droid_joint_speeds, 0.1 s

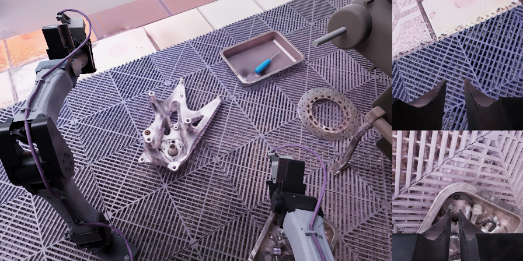R joints 21 98 64 -31 13 -15, 355 -168 57, 46 -7 -88, 46 -83 31, 9. L joints 40 108 92 -16 3 5, 418 593 196, 68 51 -53, 58 -82 -5, 23. Camera 76 -23 804, 43 25 -87, 50 -86 0

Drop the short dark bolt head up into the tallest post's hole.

[0.21, 0.00, 0.03, 0.39, -0.11, 0.11, 1.00, 0.00, 0.00, 0.00, 0.00, 0.00, 0.00, 0.73]
